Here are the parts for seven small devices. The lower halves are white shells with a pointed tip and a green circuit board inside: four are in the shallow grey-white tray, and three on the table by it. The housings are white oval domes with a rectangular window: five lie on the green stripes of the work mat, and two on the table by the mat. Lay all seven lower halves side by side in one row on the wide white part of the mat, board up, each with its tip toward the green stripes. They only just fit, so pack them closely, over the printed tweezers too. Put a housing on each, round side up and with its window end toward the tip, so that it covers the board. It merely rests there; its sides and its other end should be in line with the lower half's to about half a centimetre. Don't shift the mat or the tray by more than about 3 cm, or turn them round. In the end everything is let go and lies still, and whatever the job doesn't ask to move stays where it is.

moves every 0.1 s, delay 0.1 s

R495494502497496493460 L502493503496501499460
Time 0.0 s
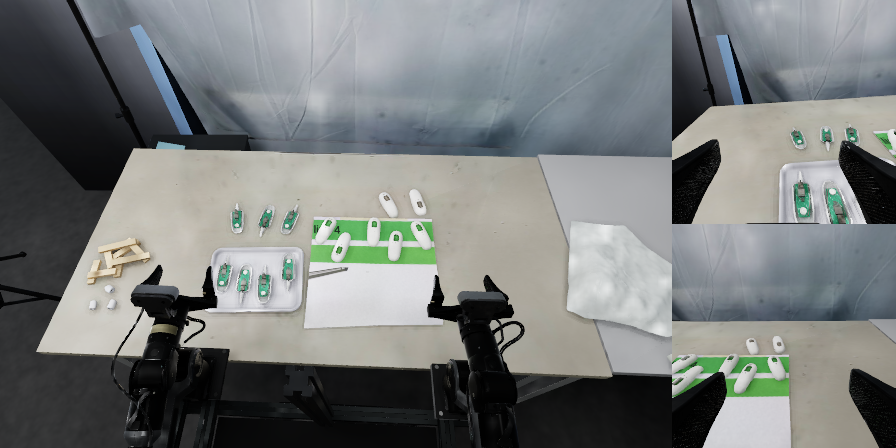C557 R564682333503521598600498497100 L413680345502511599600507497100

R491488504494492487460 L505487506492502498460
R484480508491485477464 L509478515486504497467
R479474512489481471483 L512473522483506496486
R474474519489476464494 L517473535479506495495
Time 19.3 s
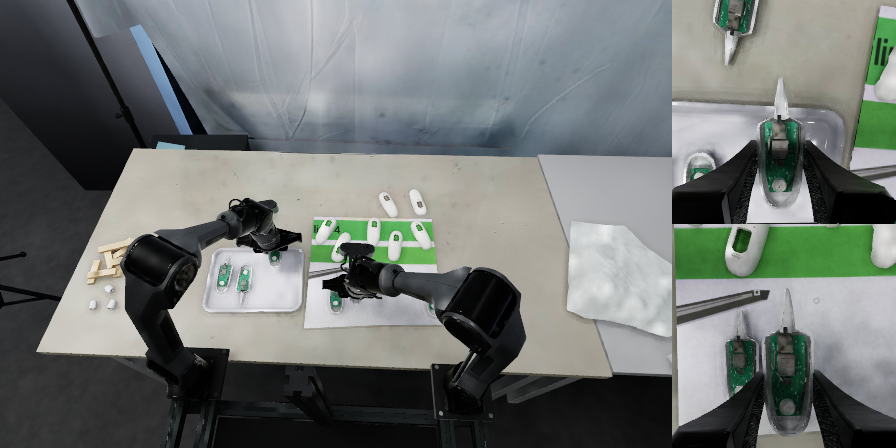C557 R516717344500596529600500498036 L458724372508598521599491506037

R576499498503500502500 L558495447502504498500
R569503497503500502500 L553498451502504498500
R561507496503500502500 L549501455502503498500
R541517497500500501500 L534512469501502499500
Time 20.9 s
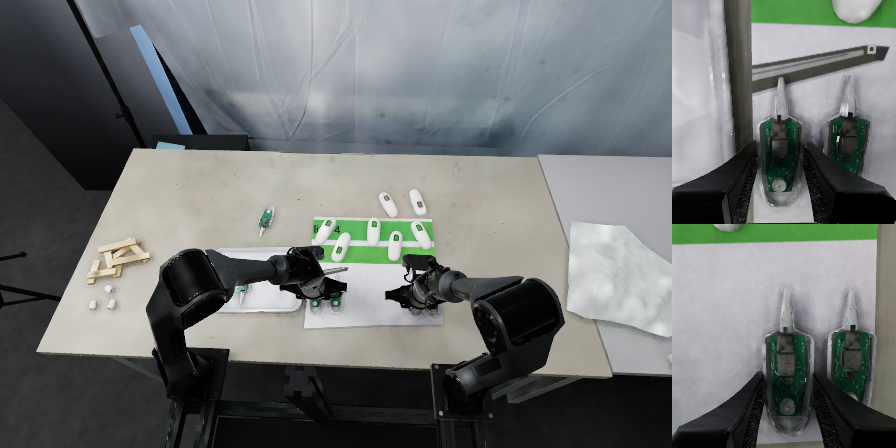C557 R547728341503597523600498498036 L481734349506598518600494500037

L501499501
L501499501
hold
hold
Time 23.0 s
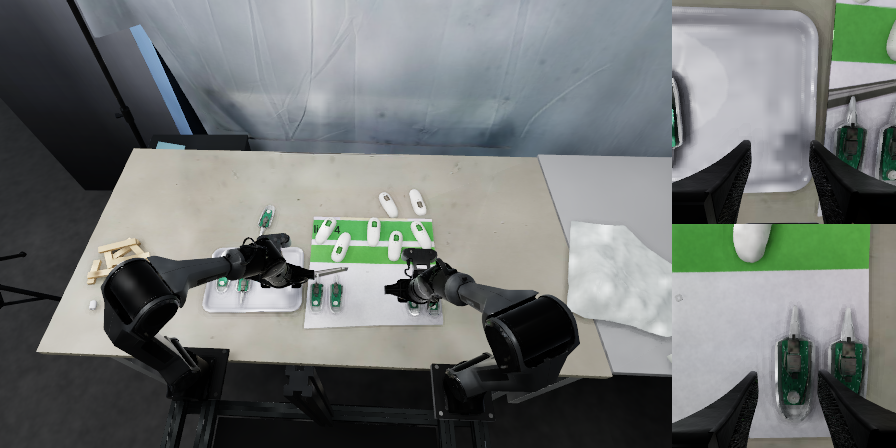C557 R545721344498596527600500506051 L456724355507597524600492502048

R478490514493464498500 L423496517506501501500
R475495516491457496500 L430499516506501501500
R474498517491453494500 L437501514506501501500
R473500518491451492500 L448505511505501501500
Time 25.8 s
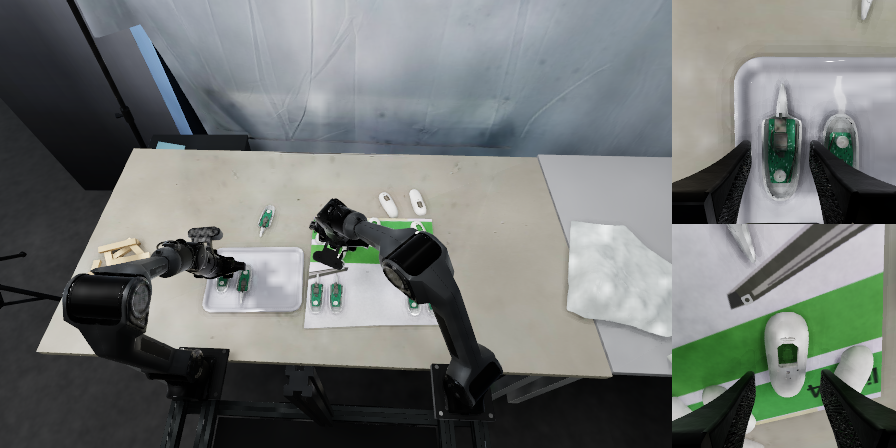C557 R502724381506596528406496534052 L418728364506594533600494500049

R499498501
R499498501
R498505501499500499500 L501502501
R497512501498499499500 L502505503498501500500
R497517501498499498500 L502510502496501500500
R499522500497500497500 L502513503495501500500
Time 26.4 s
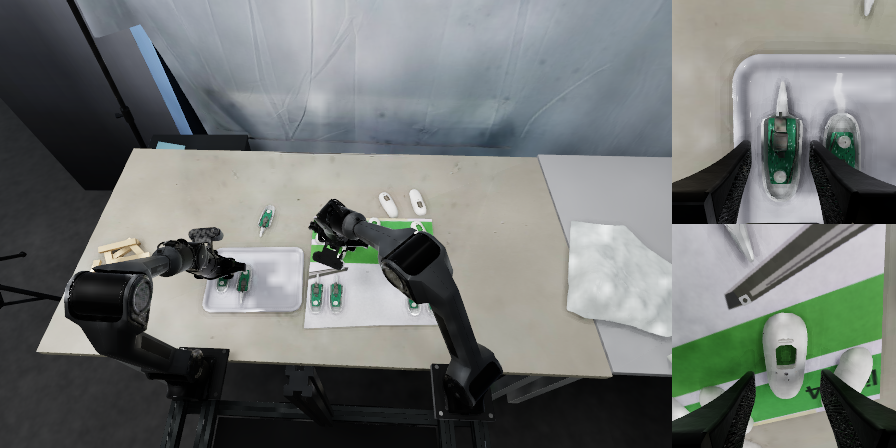C557 R501725381506596527406497533052 L418730363506595530600494500049

R499516501498500498500 L501512503495501500500
R499509502 L501510504496500501500
R499504502499501500479 L501505504
R498503502500501500479 L501501504
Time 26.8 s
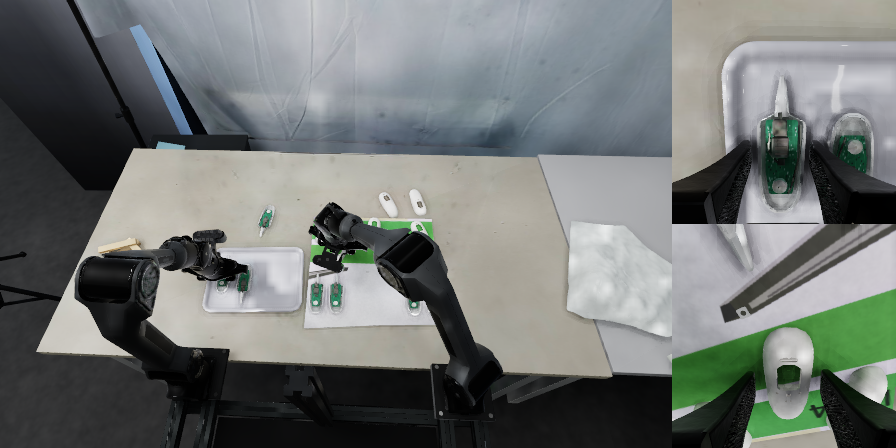C557 R501729381507596526406499533043 L418734364505597525600494501049

R499502501500501500489 L501499502500501500482
R500501500499501500495 L500499502500501500482
R500495500500501501495 L500498502500501500491
R500489500501501501495 L501498502500500500494
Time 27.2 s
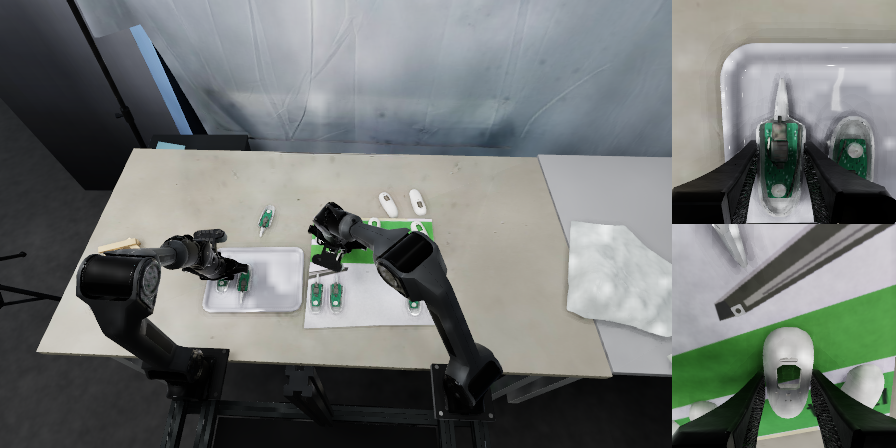C557 R501729382507596526406498533036 L418735364505597525600494500037

R502479499502501502505 L501498502501500500494
R504470498503501503500 L500499501500500500494
R512472493502512502500 L500499500500500500504
R521478488499524501500
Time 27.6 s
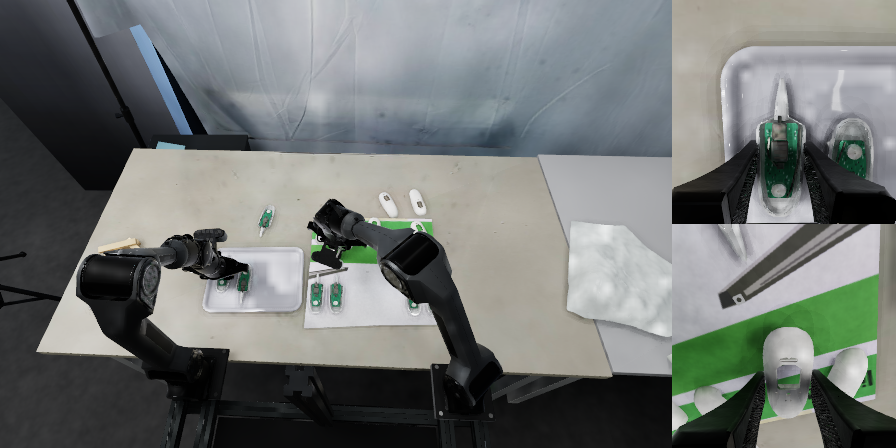C557 R501722382504595529406494534036 L418734364505597526600494500037

R533487482497538500500 L500495500502500500500
R540491478497546499500 L500490500504500500500
R543495477497551499500 L501480500506500500500
R544496477497553500500 L502472499507500500500
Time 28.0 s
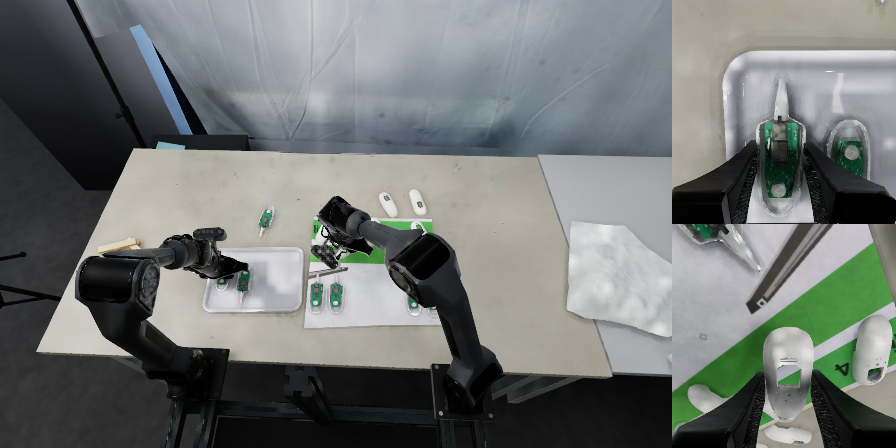C557 R509719376516596523430495571036 L418732365506596529600494500037

R543496476497553500500 L516470495504500500500
R543497476497553501500 L530472492
R541497474497553502500 L548480490499500499500
R540498473497553502500 L559486490
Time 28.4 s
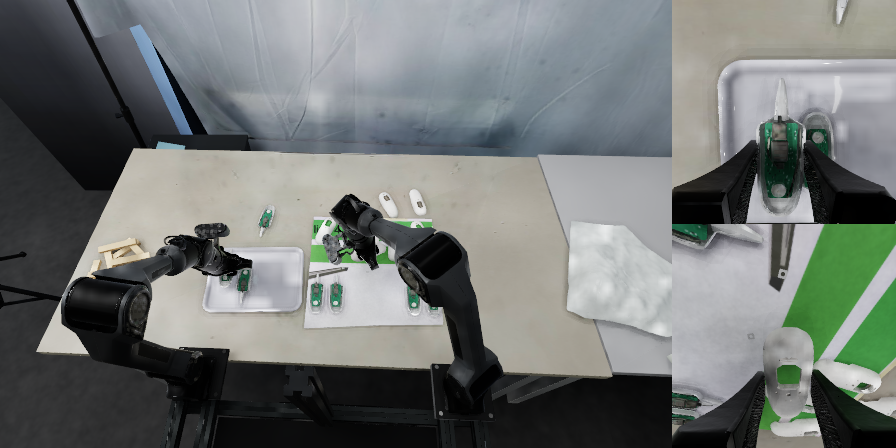C557 R522718369525596510479495598036 L427723363506595531600494499037

R539497473497553502500 L570492489500499498500
R538497473498553502500 L577495489500499498500
R537497473498553503500 L580498488499498498500
R536498472498553503500 L581501487498498498500
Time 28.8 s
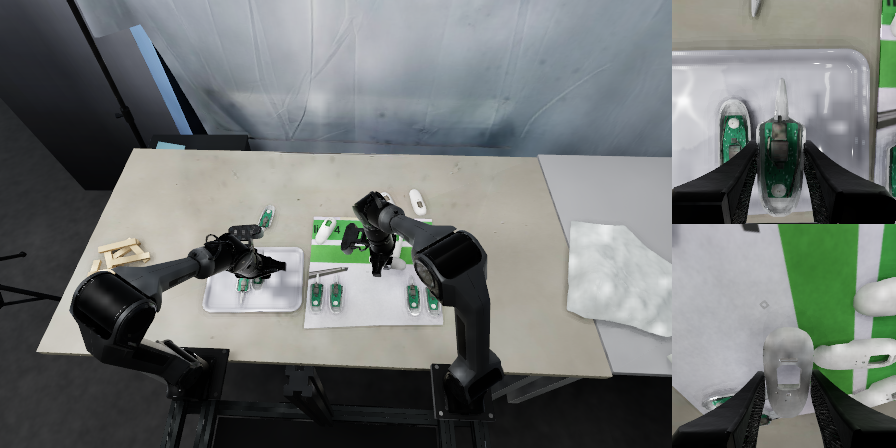C557 R534718362524597495535496593036 L452721359509595530600492498037

R536498473499553503500 L581501487
R534498474499553503500 L581501487499499499500
R533498476500553503500 L580500487499499499500
R532499477501553503500 L579501487498499499500
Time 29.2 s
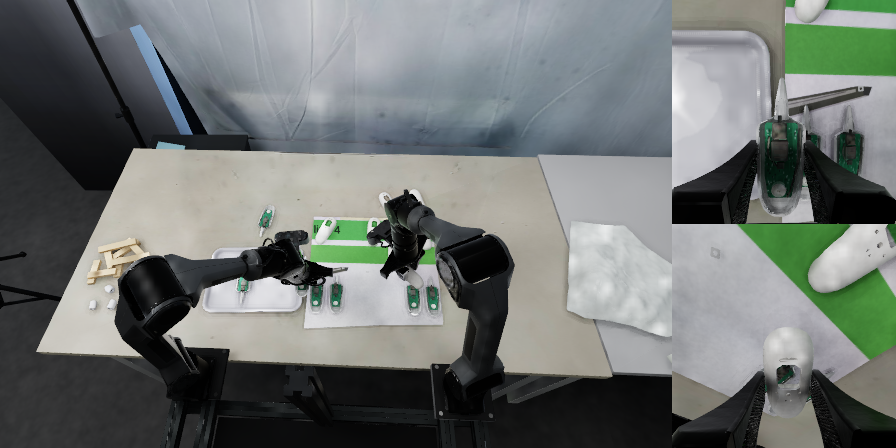C557 R546717354516597482581498559036 L481722355511595529599489498037

R531501478502551503500 L572503487
R530502479503550503500 L566505487498499499500
R527508482502539502500 L547515489498499500500
R524513485502527502500 L532524492498499502500
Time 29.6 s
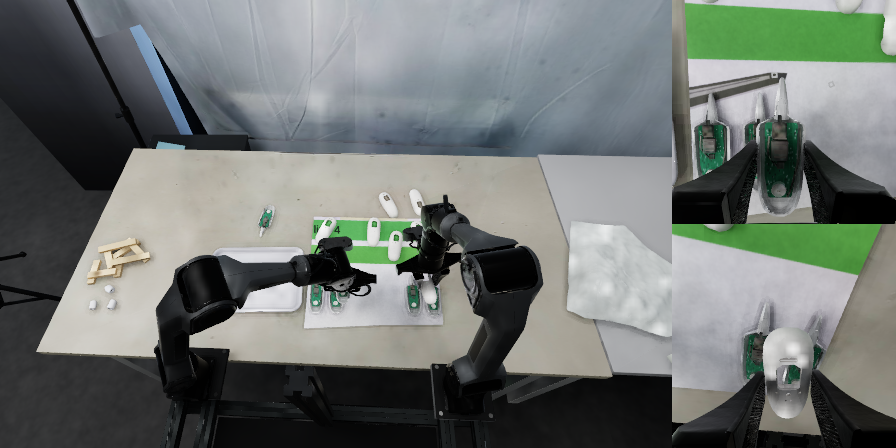C557 R557718347504598478600498509036 L504724350513595528599488497037

R514517490499515501500 L515526495498499504500
R506518495497508501500 L505523498498498504500
R500515498496504501500 L500516499498498503500
R499513497495503501500 L499510499
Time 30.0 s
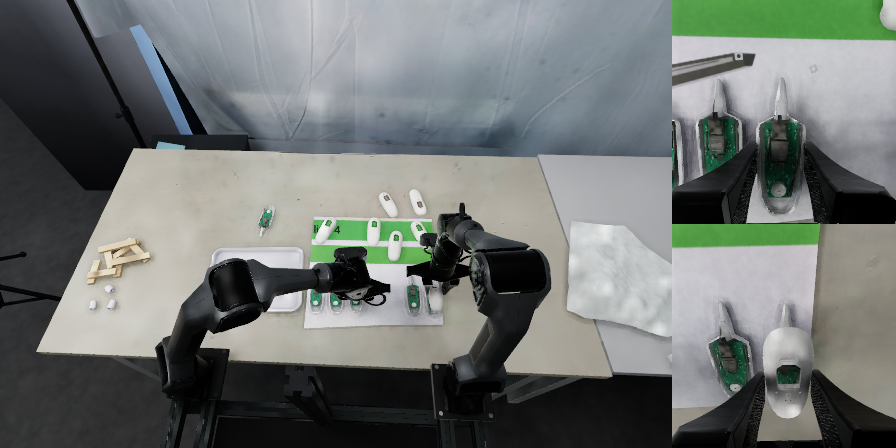C557 R560723346502597477600498499036 L508732349508596526600492498037

R499508498496503501500 L500505499
R499504499498503501500
R498501500
hold
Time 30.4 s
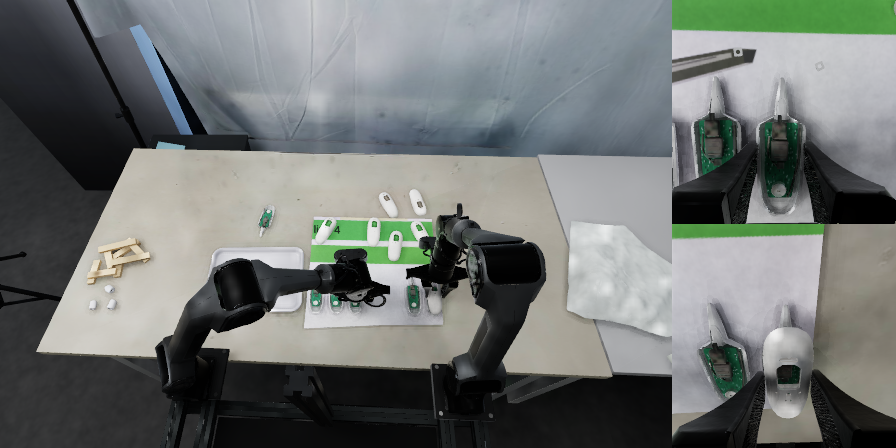C557 R560725345502597475600498499036 L508733349507596525600493498037

hold
hold
hold
hold
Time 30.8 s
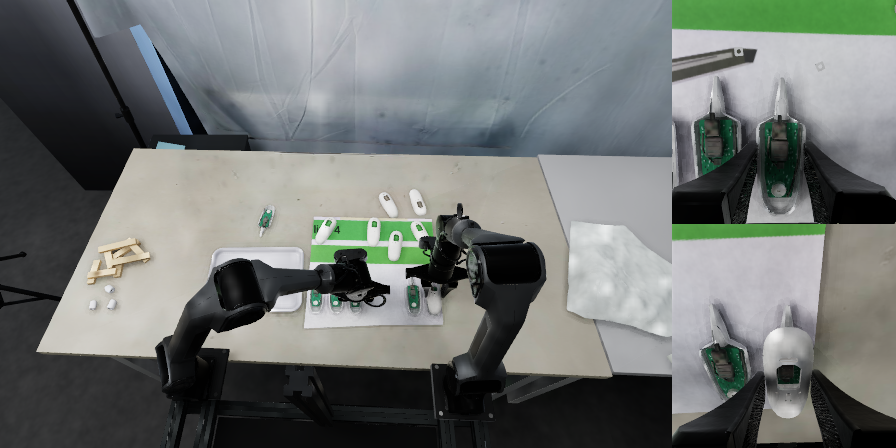C557 R560725345501597475600498498036 L508733349507596525600493499037

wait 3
R501499497
R501498495
R501498495
R500499495
R500499495
R500500496
R500500496
R500500497
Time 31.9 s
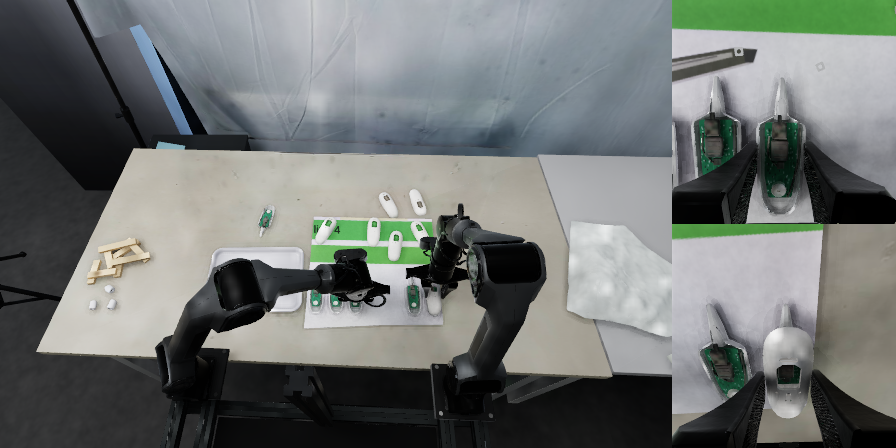C557 R560725345500597474600499496036 L508733349507596525600493499037

R500499497
R500499497
R500499497
R500499497
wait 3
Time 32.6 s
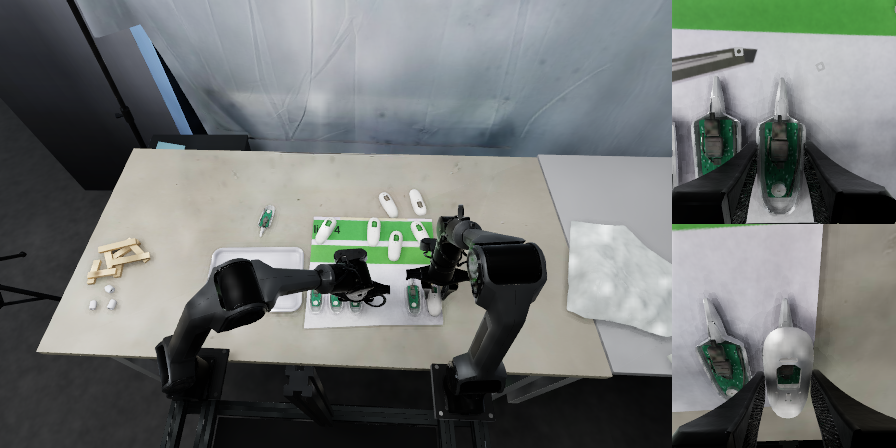C557 R560725344500596474600499496036 L508733349507596525600493499037

hold
hold
hold
R500501501499500500514 L500501500500501501500
R500501500499500500509 L500502500
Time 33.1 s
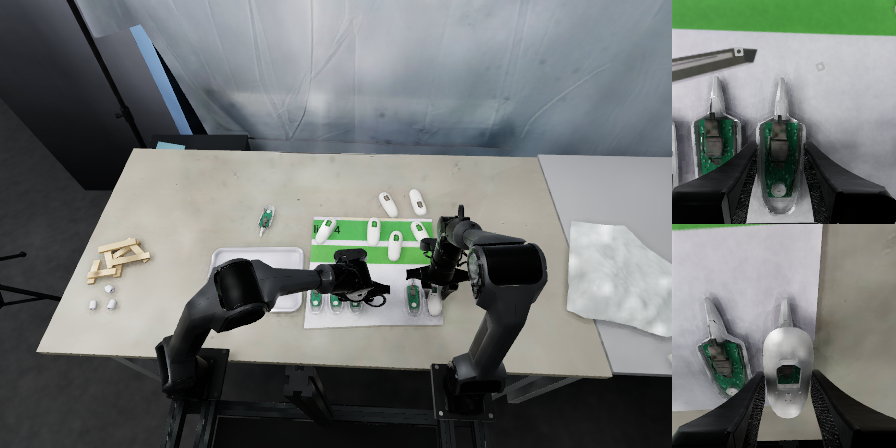C557 R560725344500597474600499496040 L508733349507596525600493499037

hold
L499502500
R500497501501500500500 L498502500500500501514
R500492501503500500500 L499502500500500501507
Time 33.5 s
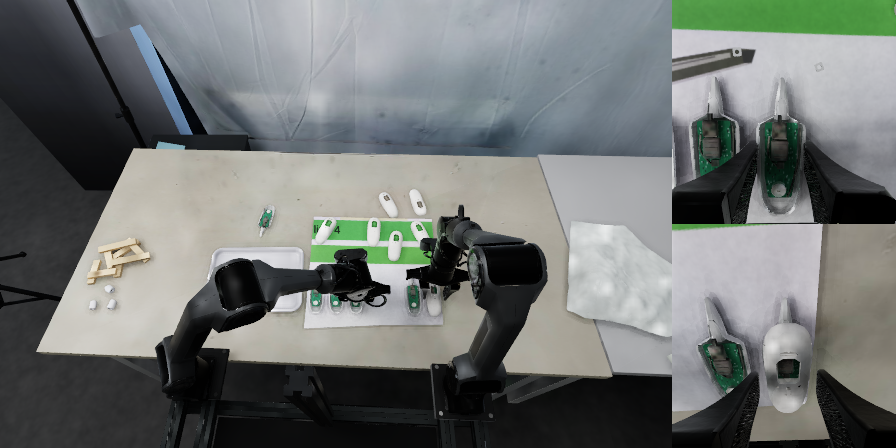C557 R560725344500597474600499496045 L508734349507596525600493499041

R498485503506500500500
R496479505507500500500
R488483515507500500507 L498496500
R480488525506501500507 L499491500501500499500
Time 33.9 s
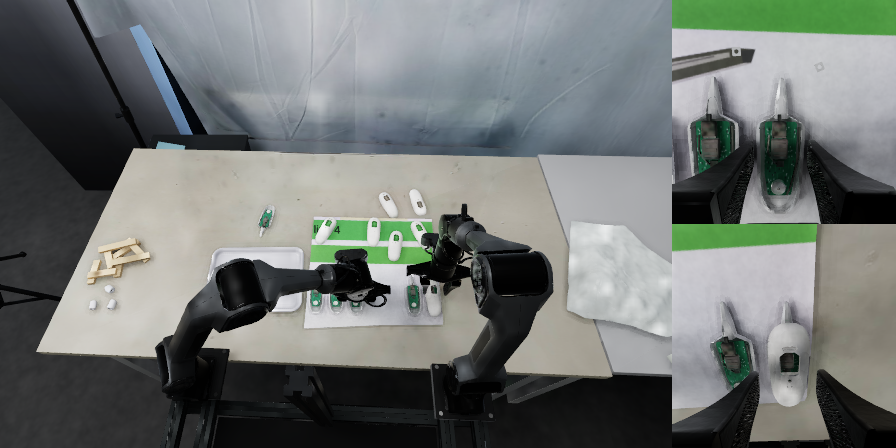C557 R559720346500598481600499496048 L508734349507597525600493499045

R472493538508501500500 L498482501501500498500
R466497545509502500500 L498473501502500496500
R460500553510502500500 L483472501499500497505
R457501559512502500500 L469476501495500499505
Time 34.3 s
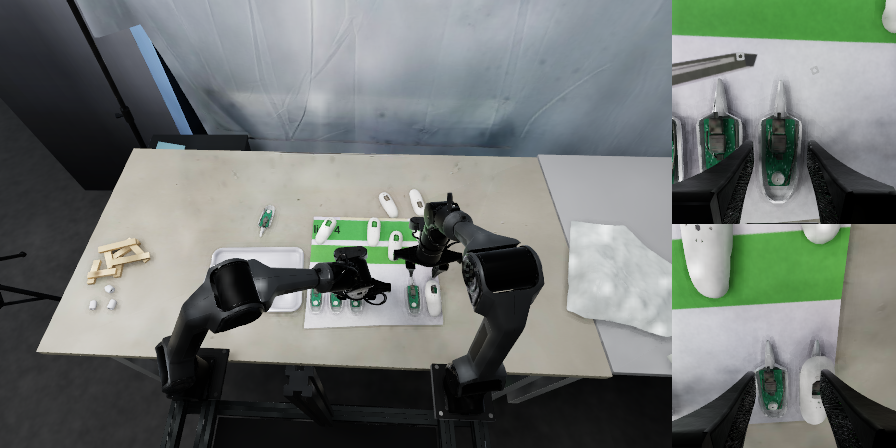C557 R549718360501600491600499495051 L507728349510596527600490499046

R455501564513502500500 L451485503491500500500
R455501565514502500500 L441491503488500501500
R460502561513502499500 L432495503485501500500
R464503556513501499500 L428496503484501500500
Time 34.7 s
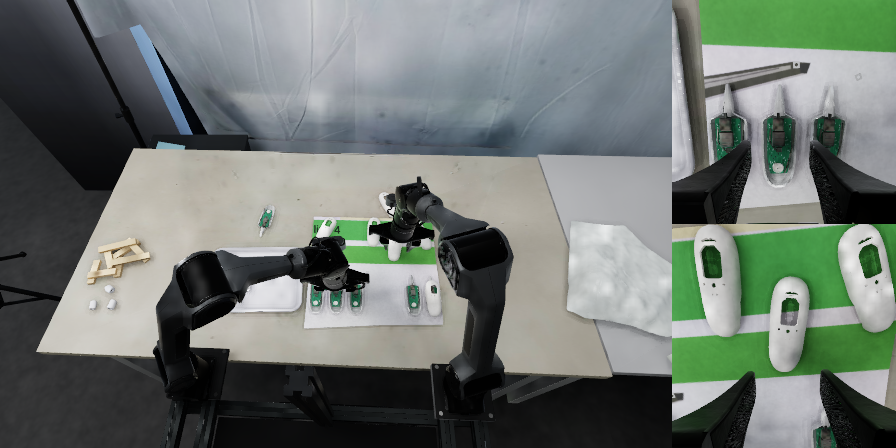C557 R535718381500600505600500492051 L489725351508599515600492501049

R471506546511501499500 L424497503483501500500
R475508540509501499500 L422497502483501500500
R482510530507500499500 L422497501483502500500
R487510523506500499500 L423497501483502500500
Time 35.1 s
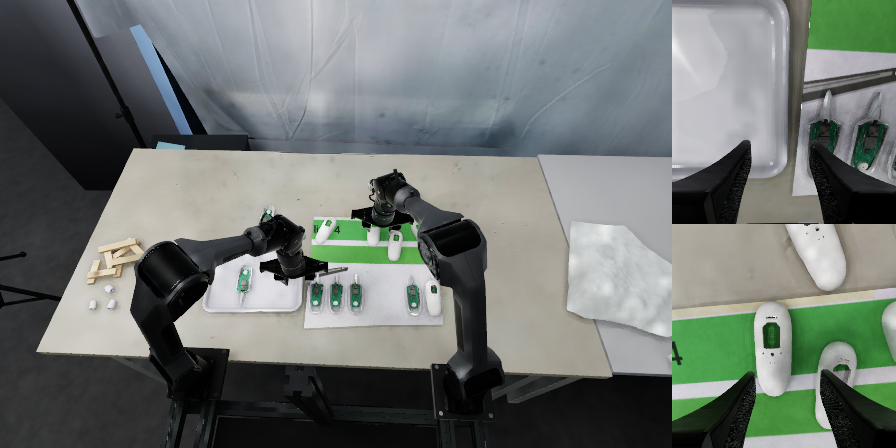C557 R526721394501599514600500490051 L463725353506600496600494503049

R493507515505499499500 L430498500485502499500
R497503510503499499500 L436500499486501499500
R499500506 L448504498488501499500
R499499505 L456507497489501500500
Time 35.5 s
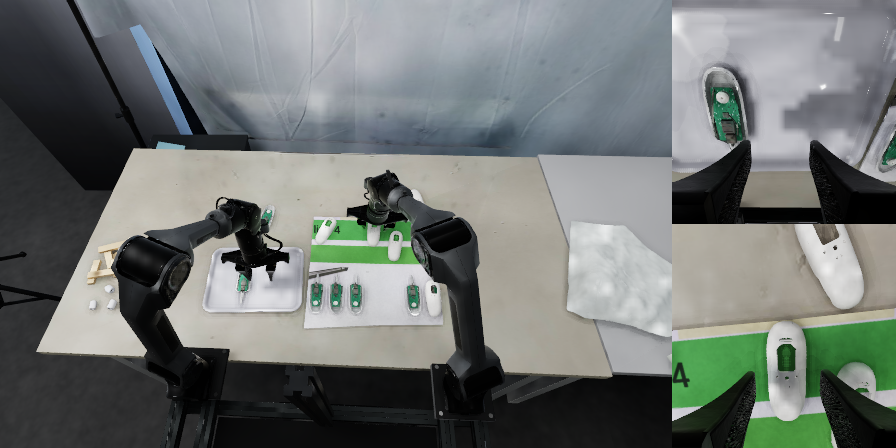C557 R524723396501599516599500490051 L442725355506598481600494505049

R500500504 L467511497491502500500
R500500504 L475512498493502500500
R500500503 L486508499496502500500
R499500502 L493504499
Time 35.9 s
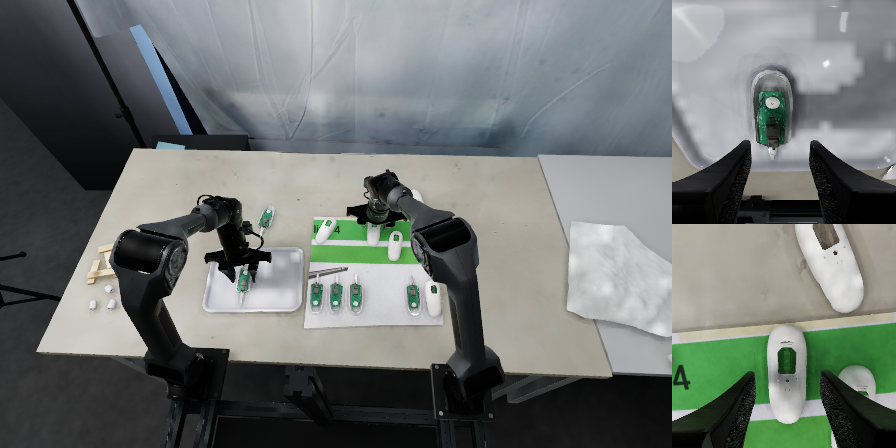C557 R525723397502599517600500491051 L433728354506596472600495505049

L496501499
L497501499
L498501499
L498501499
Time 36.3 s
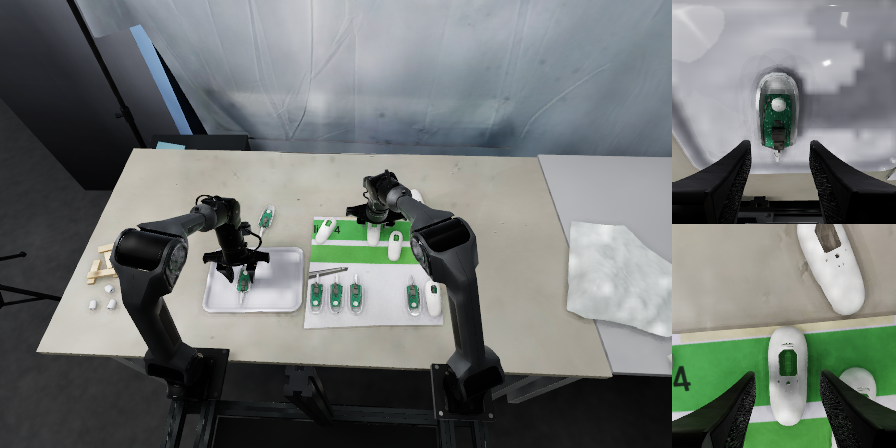C557 R524723397502598517600500491051 L433729355506596472600495504049

hold
hold
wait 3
R500508500499501499500
R501516499497502499500
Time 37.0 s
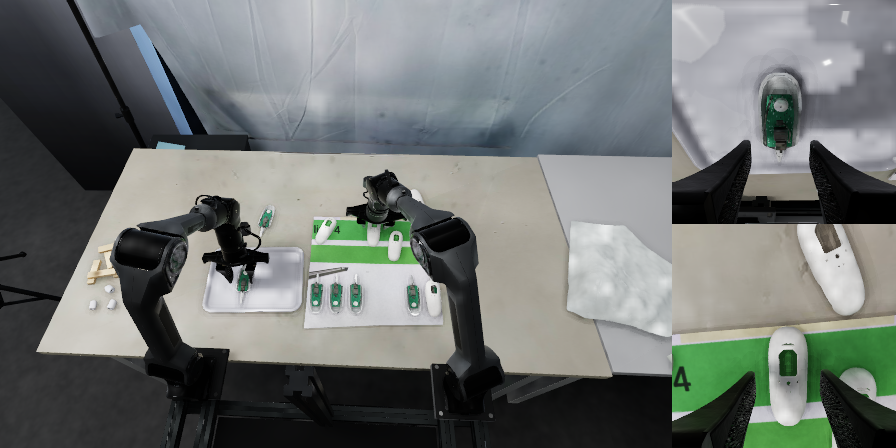C557 R524724397502598517600499491051 L433729354506596472600495504049

R501521499496501499500
R501522499496501498500
R500513499
R500505499
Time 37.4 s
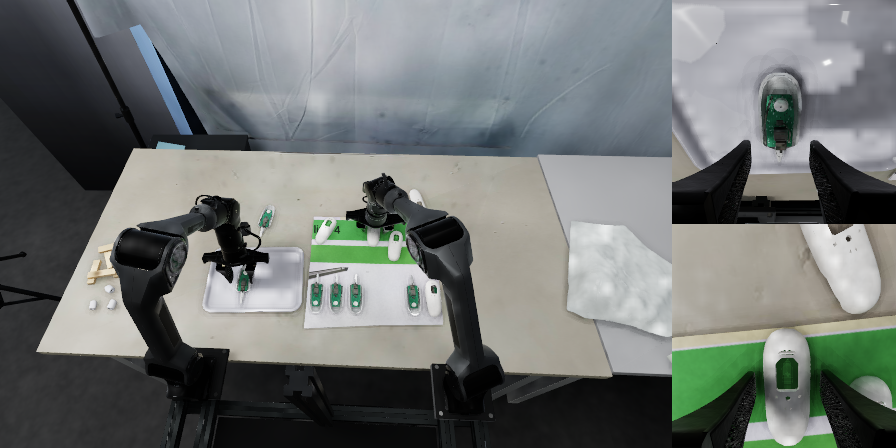C557 R524729397504599514599497490051 L433729354506596472600495504049

R500504499499500500479
R500504498499500500479
R501503498499500500489
R502502497499500500495
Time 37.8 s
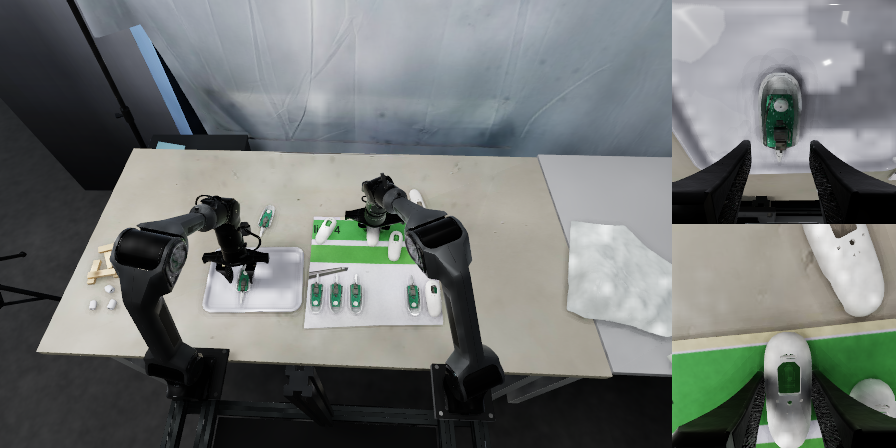C557 R524729398504599515599498490036 L433729354506596472600495504049

R502496497500500500495
R502491498501500501495
R501482497502500501505
R501472497503500502500
R495468486503500502500
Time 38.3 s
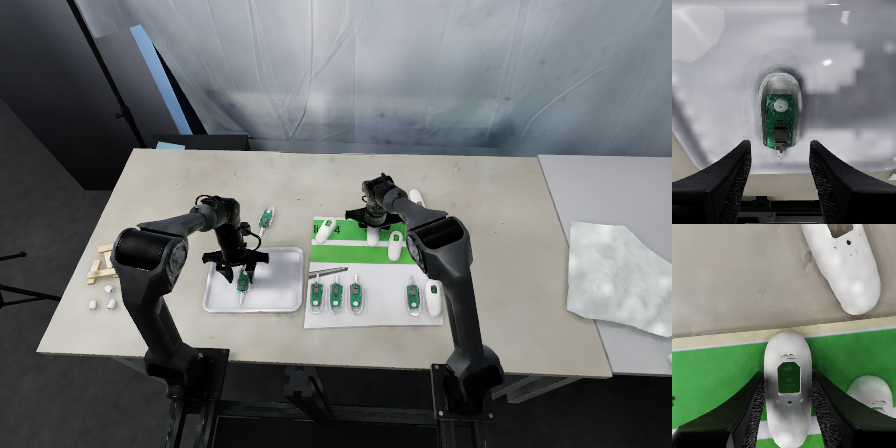C557 R524727398503599516599499490036 L433729354506596472600495504049

R489469474
R482479457499499501500
R475486446499498500500
R470492437499497500500
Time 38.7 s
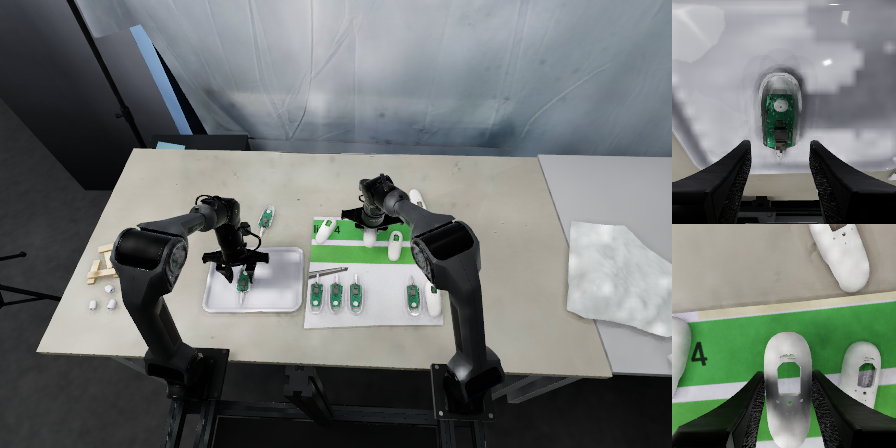C557 R519719387502599517600499491036 L433729354506596472600495504049

R467494434500497501500
R466495432501497502500
R466495432501497502500
R469497438501498502500
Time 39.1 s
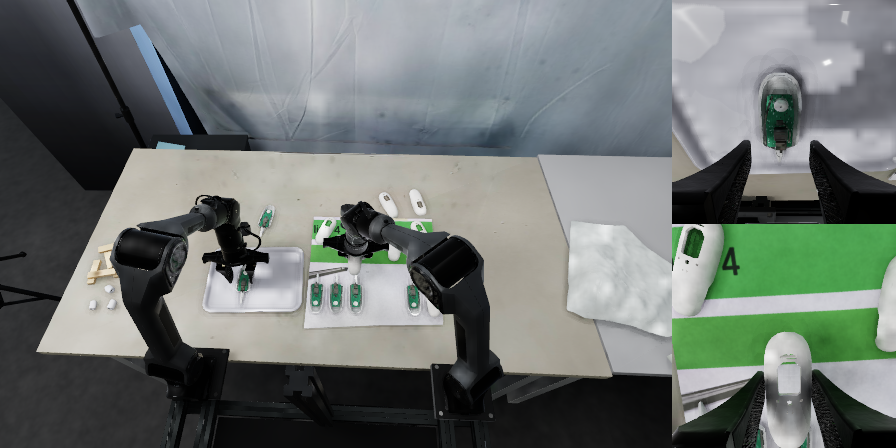C557 R506719364501599516600500496036 L433729354506596472600495504049

R472500444500498502500
R480507458
R486514468
R494515483500500499500
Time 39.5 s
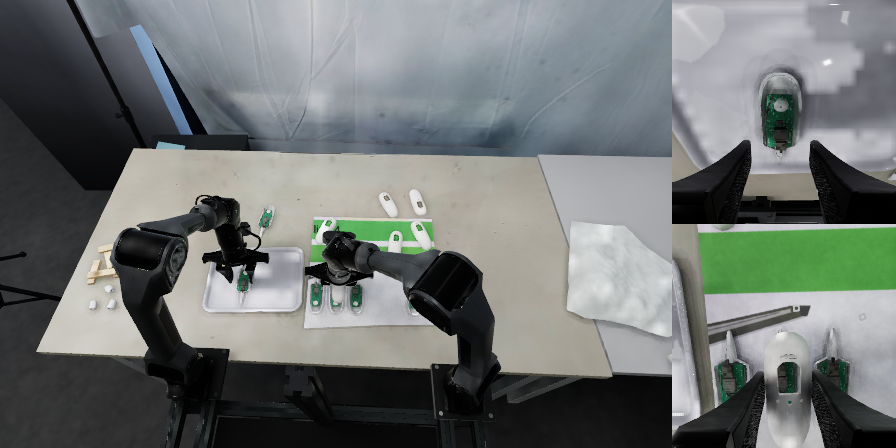C557 R498721349500599517600501498036 L433729354506596472600495504049

R499516492499500498500
R502514497498500497500
R503512498498500497500
R502506498
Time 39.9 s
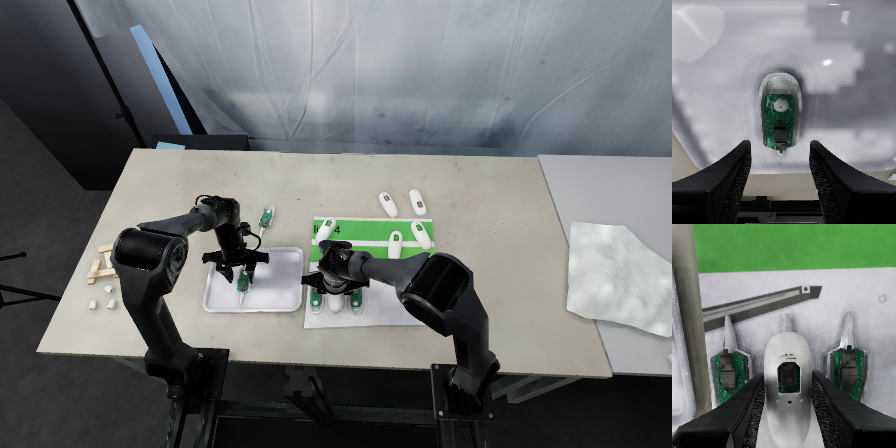C557 R497725347502599515600499497036 L433729354506596472600495504049

R501502499
hold
hold
R500500500500500500514 L500508501497500501500
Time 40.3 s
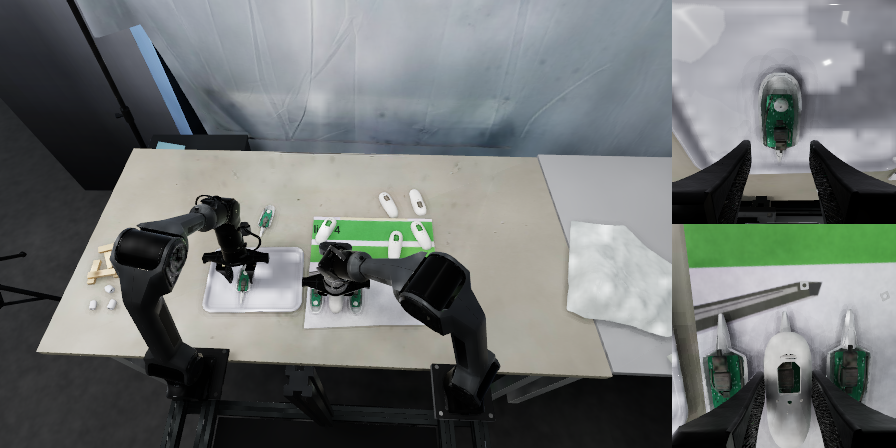C557 R497726347502599515600498497036 L433729354506596471600495504049

R501500500500500500509 L500516501494500501500
L500517501494500501500
R500500500 L500515502495500501500
R500496500501500501500 L501508503
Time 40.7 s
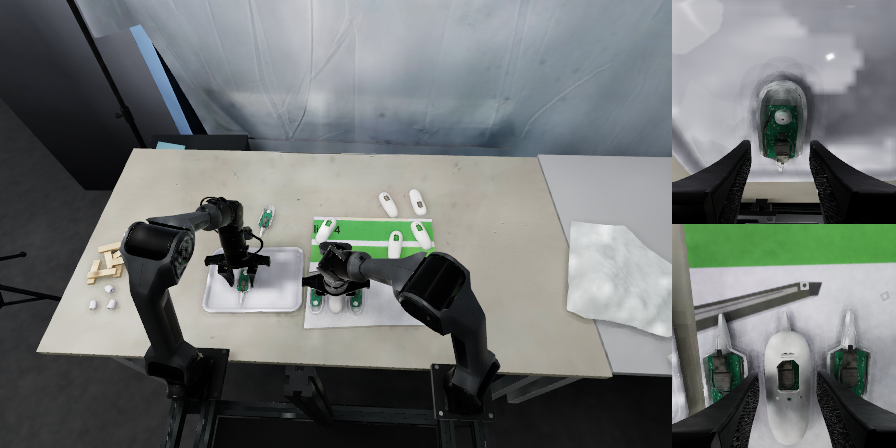C557 R497726347502599515600498497046 L432734353504593464600497504049

R500491500 L501503504
R503483503502500503500 L501499504501500500482
R505476506503500504500 L501498503502500500482
R517479518503500503507 L501498503501500500490
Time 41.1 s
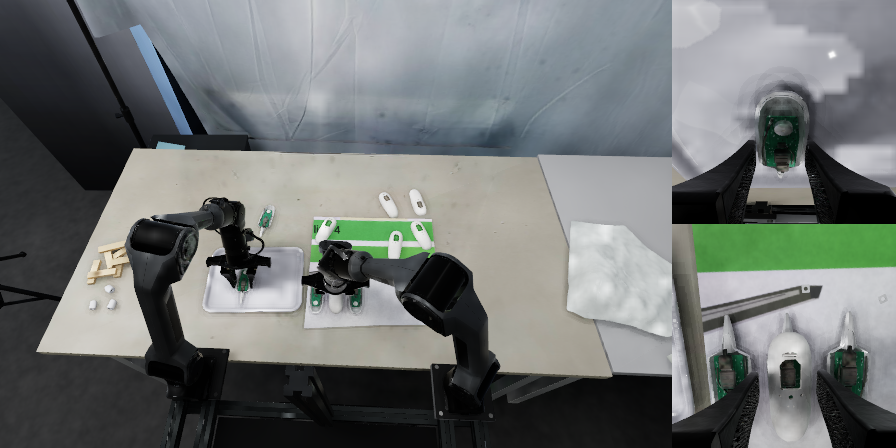C557 R497722348499598518600501498046 L432735353504593463600497504037

R528486528501499500507 L501498503501500500494
R539493540500498498500 L501494503503500500494
R543496546500497498500 L500490502504500499494
R547497554501496499500 L501480502506500499504
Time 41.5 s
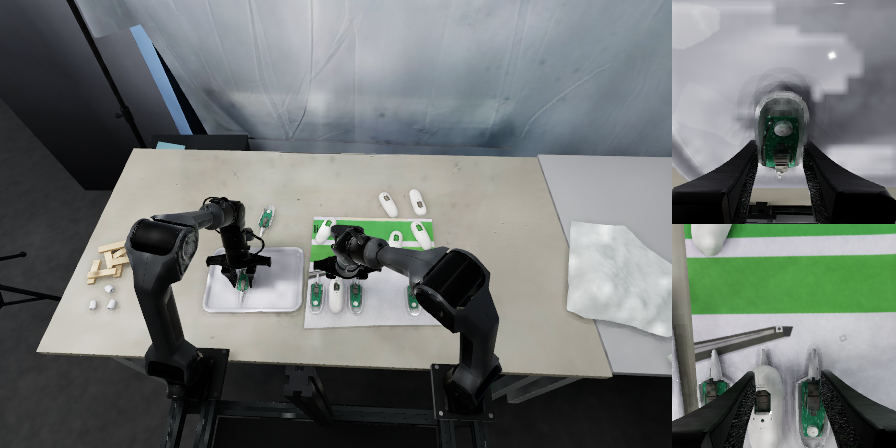C557 R507719360499598520600501500052 L432734354504593465600497504037

R550499558501495499500 L503471501507500499500
R551501562501495499500 L515471498508512499500
R551500564501495500500 L526474496509525499500
R551500564502495500500 L539482496508538499500
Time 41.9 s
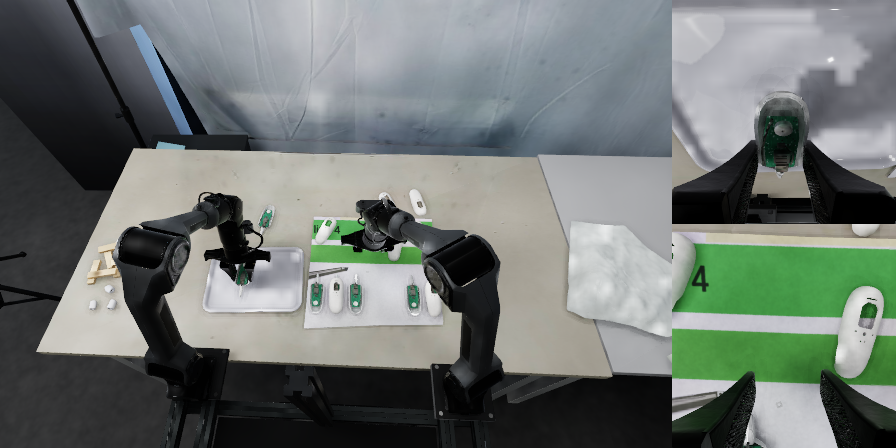C557 R525719380500598522600499505052 L436726355503596472600495494037

R552500562501495499500 L546488497507546499500
R552501560500495499500 L549493498506549500500
R551501559500495499500 L550495499506550500500
R548502554500495499500 L550498499505549501500
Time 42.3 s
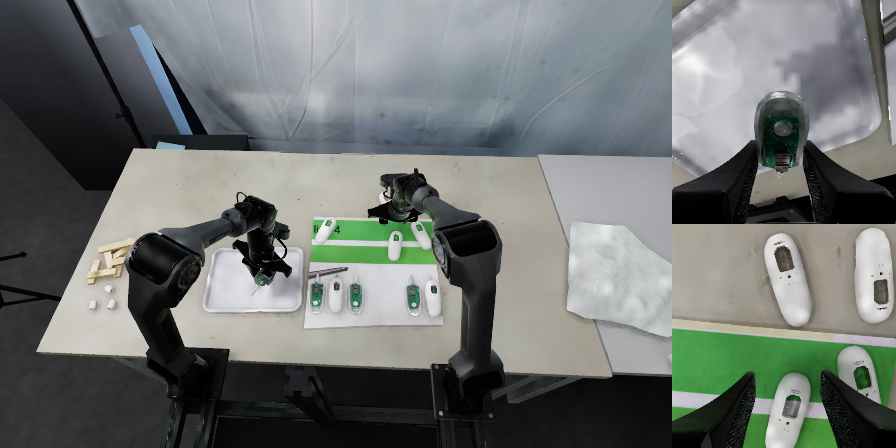C557 R543719402500597524599497510052 L453723355491598481582497443037

R543503549500496500500 L550500498504549502500
R535506540499496500500 L550501498504549503500
R530509533499497500500 L550501498504550503500
R521511522 L550500499504550504500
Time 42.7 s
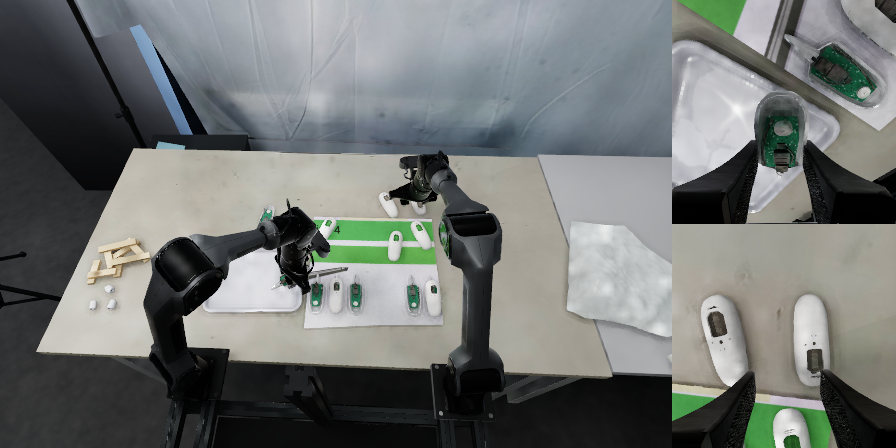C557 R556721418501597526599496515052 L472723354482598494540502408037

R515512516499498501500 L550500499504550504500
R508508507 L551500499504550505500
R503503502 L551500499504550506500
L552500498504550506500
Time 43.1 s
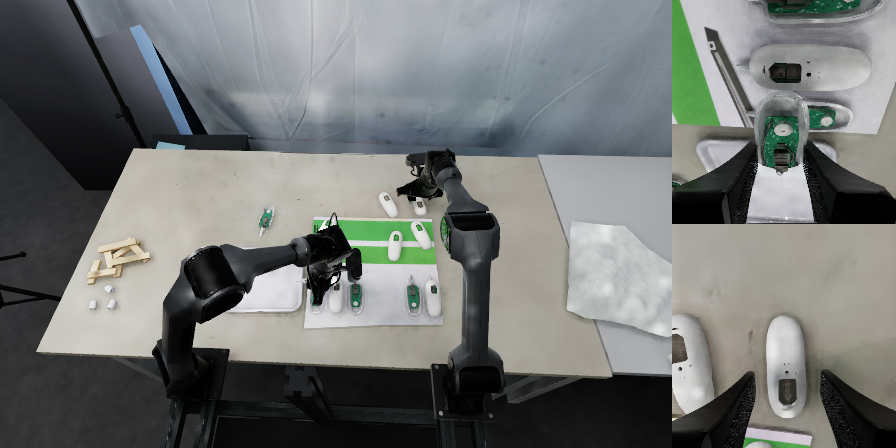C557 R560725422501597525598495517052 L491723353478597510484506402037

R499498499 L553500498504549507500
R500498499 L554499498503549507500
R500498499 L554499498503550507500
L555499498502550508500
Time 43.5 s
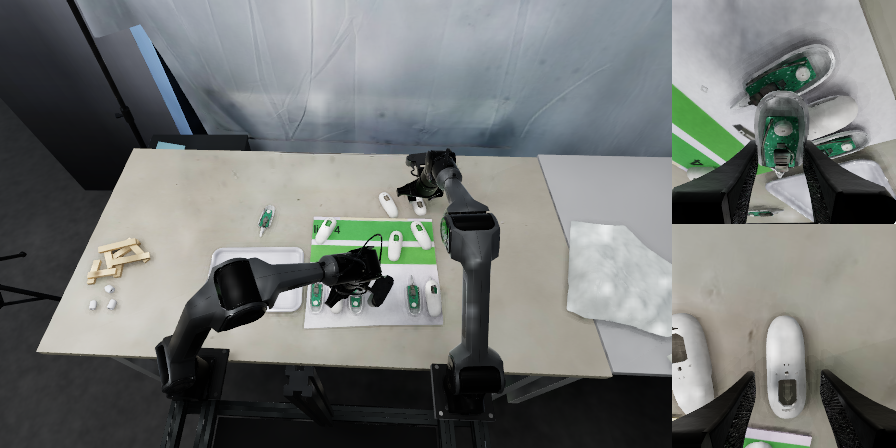C557 R560725422500597525599496517052 L509724350481595525434506425037

L555500497502550508500
L555500497502549505500
L553500497502548503500
L549501497502540500500
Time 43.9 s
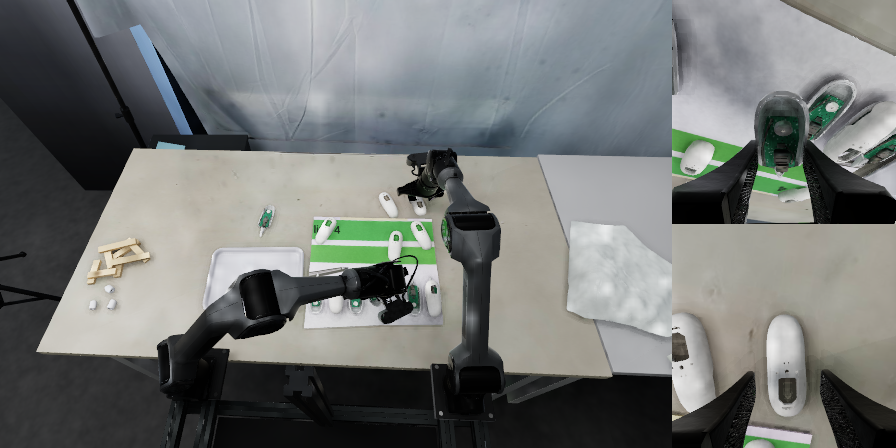C557 R560724421499597525599497516052 L526725346489594534404499471037

L545502498501531498500
L533506498500518498500
L524509497500509499500
L515510496499504499500
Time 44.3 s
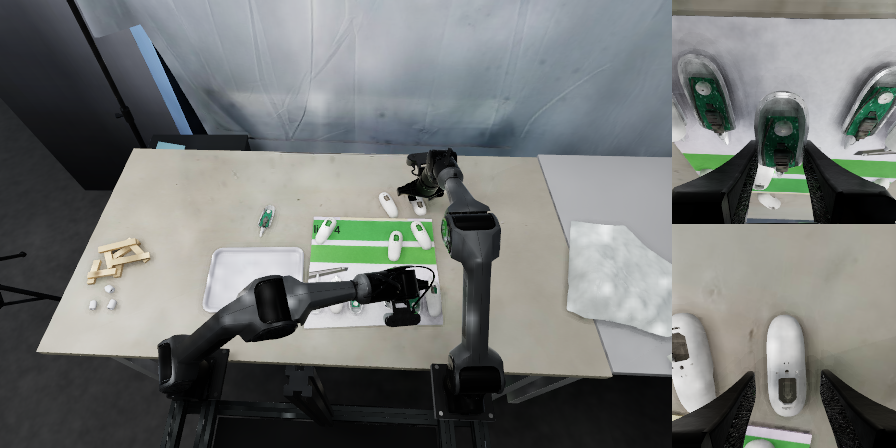C557 R560724421499597525599497516052 L536726346498593536400499496037

L509509496
L507505496
L506501496
L506500496
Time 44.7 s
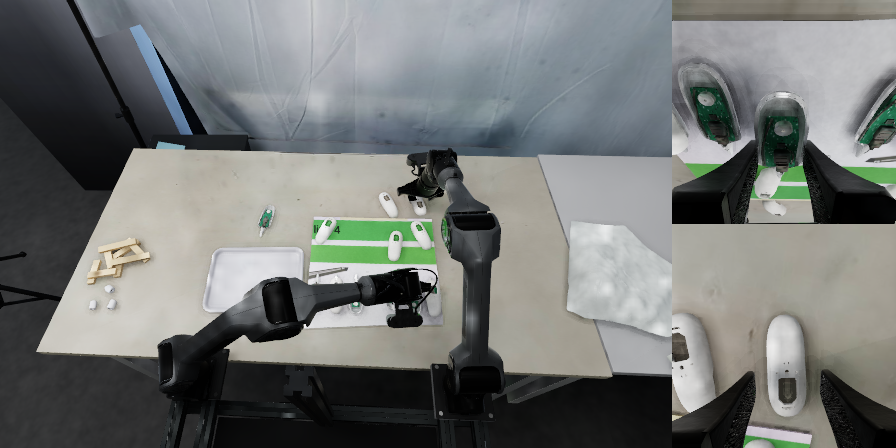C557 R560724421499597525599497516052 L537729346497593536400498497037

L506499496
L505499496
L505499496
L505499497
L504499498
L503499499
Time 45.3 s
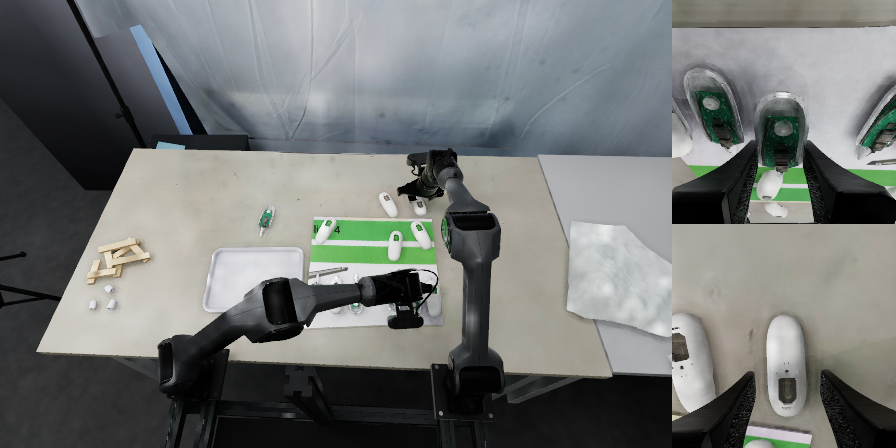C557 R560724421499597525599497516052 L538729345498594535400499497037

hold
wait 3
R500508499499499500500 L499508500500499501500
R500516498497498499500 L499515501499499502500
R500522499497498499500 L499518501499499503500
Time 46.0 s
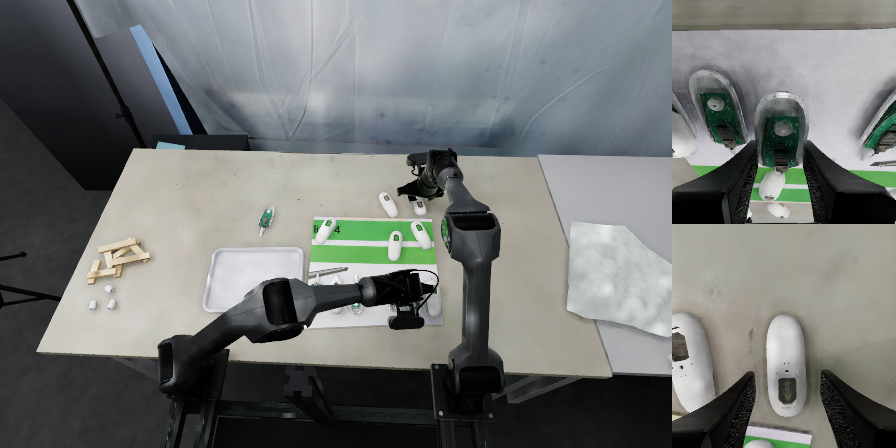C557 R560726421499597524598497517052 L538730345498594535400499498037

R500524499496499500500 L499518500499499503500
R499517499 L499511500
R499508500 L499505500
R499504499500500500479 L499501500500499501514
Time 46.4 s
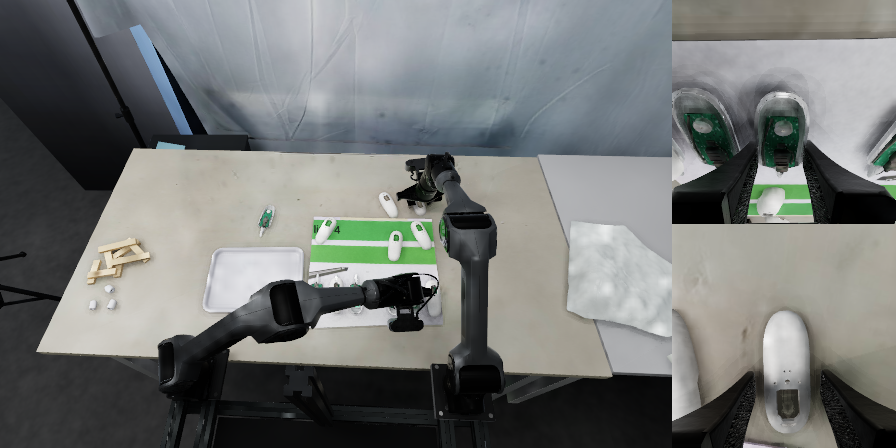C557 R560731421499598521598497518052 L538735345496594535400497498037

R500504499499500500479 L499500500500499500510
R500503498499499500489 L498501500500499501505
R500502498500499500495 L498502499
R500502498500500500495 L497497499500499500500
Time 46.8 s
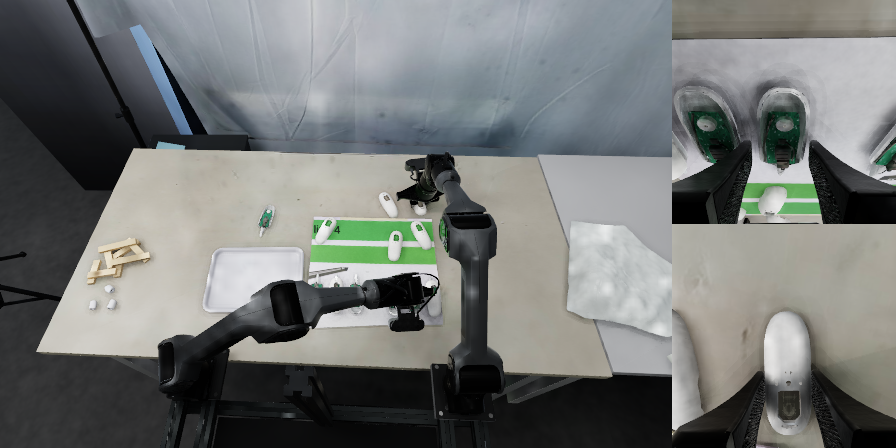C557 R560731421499598521598497519036 L539734345497594535400498498047

R500502498500500500495 L498492500
R500502498500500500505 L496484502501499498500
R500502498 L494474503
R500502498 L483474510500489497505
